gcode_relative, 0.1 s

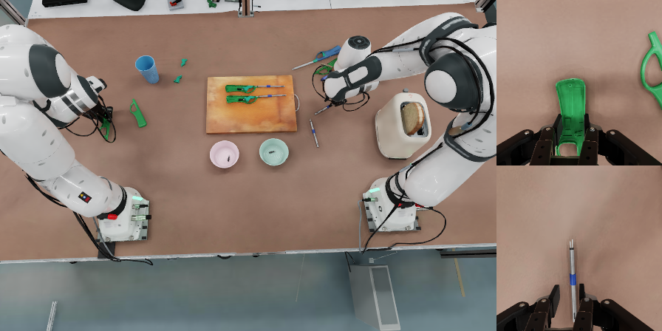R 419 -343 45, -1 0 -100, -88 -47 1, 30. L 381 646 23, 0 1 -100, 1 -100 -1, 31. Camera -230 25 1098, 33 0 -94, -4 -100 -1

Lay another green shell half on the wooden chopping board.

T1 G91 G1 X0.0 Y0.0 Z0.0 A0.0 B0.0 C0.0 S30.0
T2 G91 G1 X0.8 Y-10.8 Z19.9 A0.2 B0.1 C1.7 S0.1
